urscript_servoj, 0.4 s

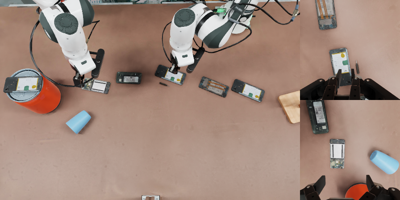R joints 0 0 31 -130 -11 126 -43, 446 -292 206, 5 -16 -99, 99 -13 7, 89. L joints -28 10 -19 -126 8 135 -110, 384 141 154, 3 3 -100, 85 -52 1, 25. Camera 856 27 1047, -33 -2 -94, 0 100 -2
servoj([0.0034, -0.0006, 0.5474, -2.2612, -0.1874, 2.1978, -0.7570]) # right
rq_move(0) # right
servoj([-0.4905, 0.1790, -0.3337, -2.2048, 0.1367, 2.3585, -1.9284]) # left
rq_move(183) # left

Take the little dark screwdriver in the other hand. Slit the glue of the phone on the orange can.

servoj([-0.0644, -0.1775, 0.3409, -2.3065, -0.0530, 2.1119, -1.2098]) # right
servoj([-0.6071, 0.4921, -0.2801, -2.0070, 0.2615, 2.4394, -2.2277]) # left
rq_move(184) # left
